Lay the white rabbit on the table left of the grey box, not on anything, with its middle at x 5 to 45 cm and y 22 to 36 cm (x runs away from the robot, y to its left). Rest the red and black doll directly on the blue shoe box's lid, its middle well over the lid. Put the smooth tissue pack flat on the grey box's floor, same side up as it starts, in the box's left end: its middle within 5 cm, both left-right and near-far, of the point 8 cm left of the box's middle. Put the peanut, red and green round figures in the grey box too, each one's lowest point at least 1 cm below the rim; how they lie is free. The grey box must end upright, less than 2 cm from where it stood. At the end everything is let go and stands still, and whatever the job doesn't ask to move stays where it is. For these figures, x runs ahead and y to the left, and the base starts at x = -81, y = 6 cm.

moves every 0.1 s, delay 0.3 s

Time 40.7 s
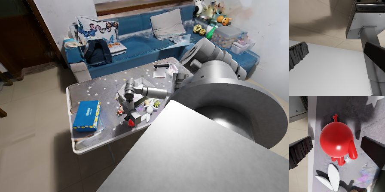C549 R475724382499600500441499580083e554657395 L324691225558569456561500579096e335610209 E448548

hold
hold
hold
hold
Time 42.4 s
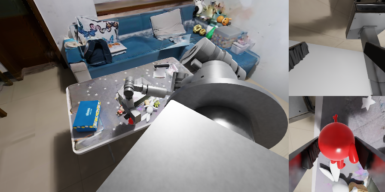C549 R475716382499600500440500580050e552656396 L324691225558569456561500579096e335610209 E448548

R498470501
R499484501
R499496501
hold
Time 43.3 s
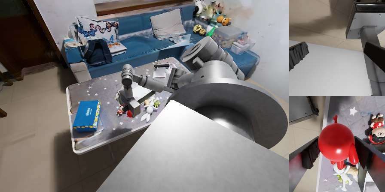C549 R475697383499600500441500581050e546653400 L324691225558569456561500579096e335610209 E448548

R514514593500518499490e521486520
R525513599500520499490e522484520
R533511596501519500490e522483519
R536508584501516500490e520484516
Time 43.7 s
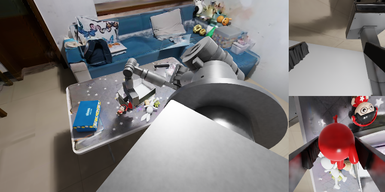C549 R476701409500600499456501590050e551649406 L324691225558569456561500579096e335610209 E448548

R532504564501512500490e515487513
R521502538501508500490e509492507
R509501514500503500490e504497502
R502500502
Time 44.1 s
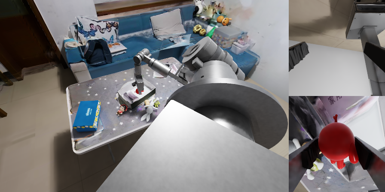C549 R488705447500600500481500598050e559643413 L324691225558569456561500579096e335610209 E448548

hold
hold
hold
R500506501
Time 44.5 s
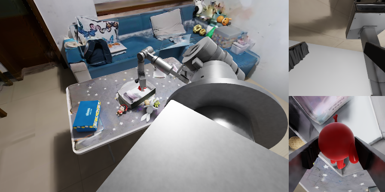C549 R492706453500600500486500599050e561641414 L324691225558569456561500579096e335610209 E448548

R500511501
R500513499
R500514499
R499514500
R499513500
R500513499
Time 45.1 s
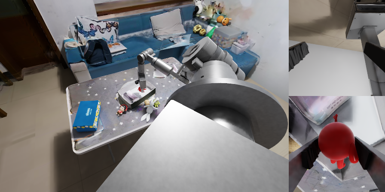C549 R492710454500600500486500599050e561642413 L324691225558569456561500579096e335610209 E448548

R500513499
R500514500
R500514500
R500513499
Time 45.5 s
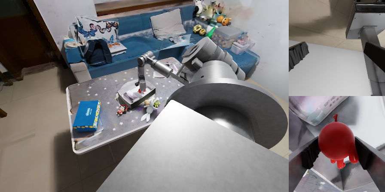C549 R492715454500600500486500599050e560644412 L324691225558569456561500579096e335610209 E448548

R500513499
R500510499
R500507499
R500504500500500500514
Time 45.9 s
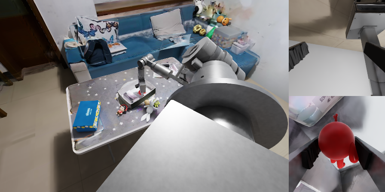C549 R492721454500600500486500599050e560645411 L324691225558569456561500579096e335610209 E448548

R500501500500500500514
R500500500500500500509
hold
hold
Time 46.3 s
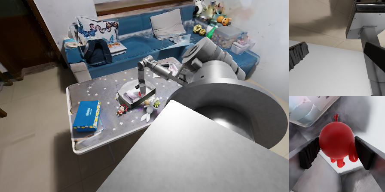C549 R492723454500600500486500599059e559645410 L324691225558569456561500579096e335610209 E448548

hold
R500491499
R500482499
R500468501
R500457501
R500451502501500501525
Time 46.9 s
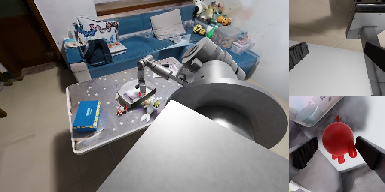C549 R492721453500600500485500599064e560645411 L324691225558569456561500579096e335610209 E448548

R499449502501500501525
R499458502500500500507
R499466502
R499482501
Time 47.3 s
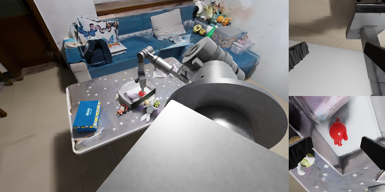C549 R492702453500600500485500599086e561641415 L324691225558569456561500579096e335610209 E448548

R499496501
hold
hold
R491505493499496501500e497503498
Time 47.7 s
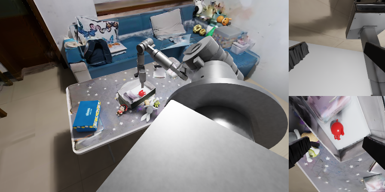C549 R492691453500600500485500599089e559638418 L324691225558569456561500579096e335610209 E448548

R467517472497484504500e486509493
R442528447495470507500e474514488
R429531429494463509500e466516484
R429528423495462510500e464515483
R441521430496468509500e468512484
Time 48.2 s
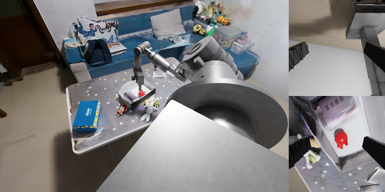C549 R482696445496600497468502595089e555640416 L324691225558569456561500579096e335610208 E448548

R464511454497480506500e479507490
R486504482499492502500e491502496
R497501497
hold
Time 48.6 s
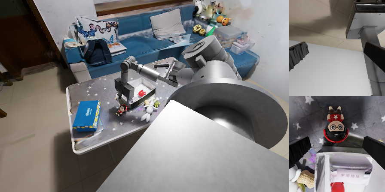C549 R456706416487598485427500568089e543645410 L324691225558569456561499579096e335610208 E448548

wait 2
R500504499
R501508500
R501508500
R501508500499501500500
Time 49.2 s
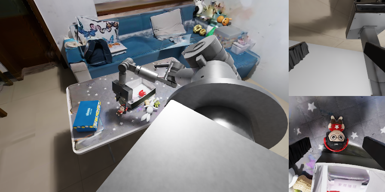C549 R453707414487598484424500565089e541646409 L324691225558569456561499579096e335610208 E448548

R501509500
R501508500
R500508500500501500500
R500510500
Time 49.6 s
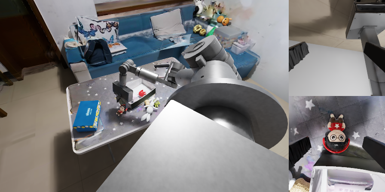C549 R454710414486598484424500566089e541647408 L324691225558569456561499579096e335610208 E448548

R501509499500501500500
R501508499
R501509500500501500500
R501508500
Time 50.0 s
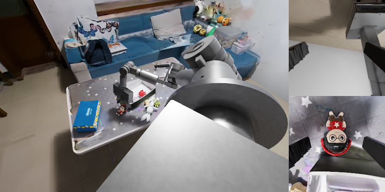C549 R454714414486598484425500566089e542647407 L324691225558569456561499579096e335610208 E448548

R501507500
R500507500
R500507500
R500506500
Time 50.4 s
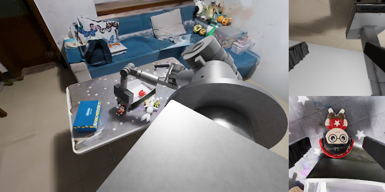C549 R454717414486598484426500567089e542648406 L324691225558569456561499579096e335610208 E448548

R500505499
R500505499
R500505500
R500504500
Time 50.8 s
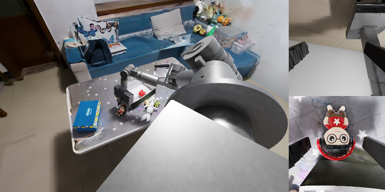C549 R454720414486598484426500567089e542649406 L324691225558569456561499579096e335610208 E448548

R500503500
R500503500
R500503500
R500503500
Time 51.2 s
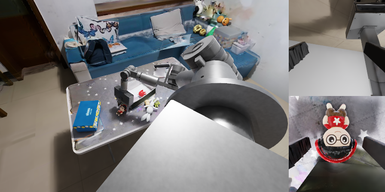C549 R454722414486598484426500567089e542649405 L324691225558569456561499579096e335610208 E448548

R501503500
R501503499
R500503499
R500502500
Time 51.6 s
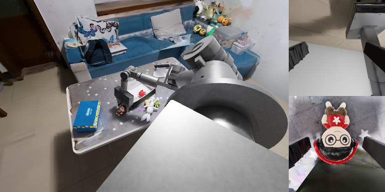C549 R454723414486598484426500567089e542649405 L324691225558569456561499579096e335610208 E448548

R500502500
R500503500
R500503500
R500503500
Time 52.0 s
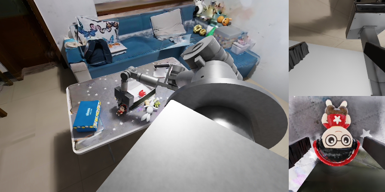C549 R454724414486598484426500567089e542649405 L324691225558569456561499579096e335610208 E448548

R500503500
hold
hold
hold
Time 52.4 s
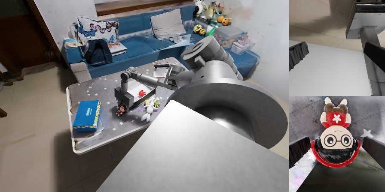C549 R454725414486598484426500567089e542650405 L324691225558569456561499579096e335610208 E448548

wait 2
R500500500500500500460
R500500500500500500460
R500500500500500500460
R500500500500500500460
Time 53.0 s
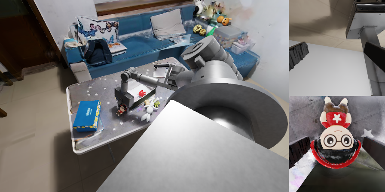C549 R454725414486598484426500567078e542650405 L324691225558569456561499579096e335610208 E448548

R500500500500500500460
R500491500
R500482500
R500468501
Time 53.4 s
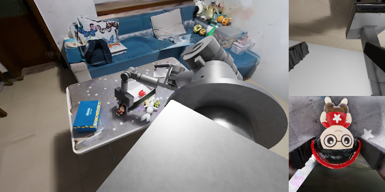C549 R454725414486598484426500567067e542649405 L324691225558569456561499579096e335610208 E448548

R500456501
R499451502
R499450502
R499457501
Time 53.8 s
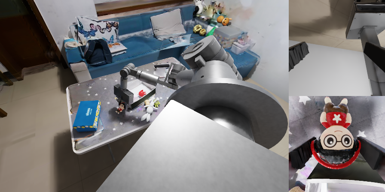C549 R454715414486598484426501567067e542648407 L324691225558569456561499579096e335610208 E448548

R499466501
R499482501
R499495501
hold
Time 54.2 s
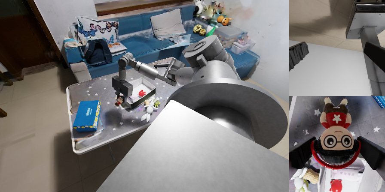C549 R455695414486598484426500567067e540644411 L324691225558569456561499579096e335610208 E448548

hold
R494500501500503501490e496501498
R477501503500508502490e483503492
R457502503500513503490e465505484
R441502500500517503490e451504475
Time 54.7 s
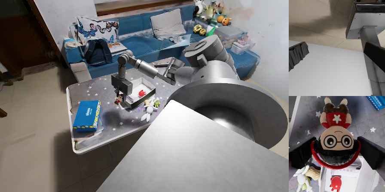C549 R454693414485598484426500568067e538643411 L324691225558569456561499579096e335610209 E448548

R432502494499520502490e441501468
R429502485498521502490e437497462
R430502475498519501490e437492458
R437502467498516499490e440487457
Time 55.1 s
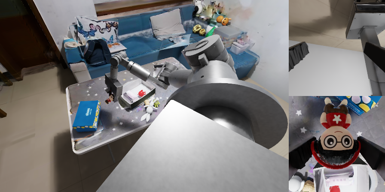C549 R434694416479597489444497582067e523644403 L324691225558569456561499579096e335610208 E448548

R445501461499513498490e447483458
R456500460499510497490e457483462
R468499466499506498490e468485470
R481498478500503499490e482491482
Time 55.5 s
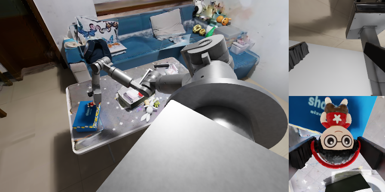C549 R407695406477597494469499595067e499641387 L324691225558569456561499579096e335610208 E448548

R493499490e493497493
R498500498
R500500500
hold
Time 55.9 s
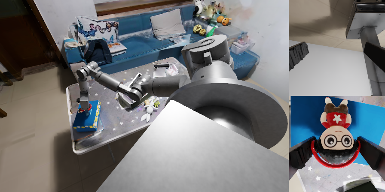C549 R396695395480598495477500597067e487636376 L324691225558569456561499579096e335610208 E448548

hold
hold
R500505500
R499509500
